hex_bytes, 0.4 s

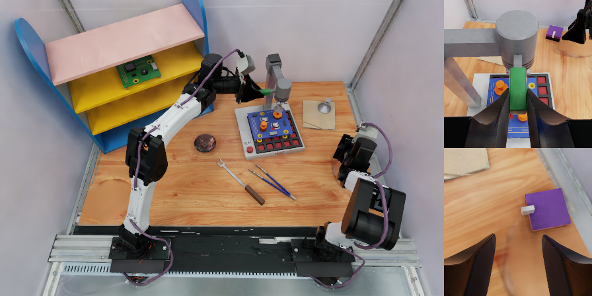R 441 882 516, 34 46 82, 92 1 -39, 54. L 103 684 639, 98 16 15, 15 0 -99, 18. Camera 966, -3 85 52, 100 4 0

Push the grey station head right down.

80080080080080080065846F80E8907E67B979DFFF
